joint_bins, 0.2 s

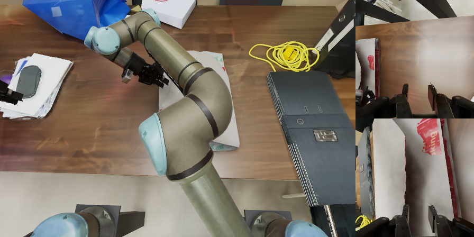R joints 126 -29 35 -55 -122 57, 559 87 92, -15 -75 -64, 8 64 -77, 33. L joints 122 -86 99 -86 -121 32, 376 529 253, 5 -57 -82, -7 82 -58, 34. Camera 79 1 750, 43 3 -90, 3 -100 -2

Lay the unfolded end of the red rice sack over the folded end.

128 113 142 112 132 115 95 128 128 128 128 128 128 96
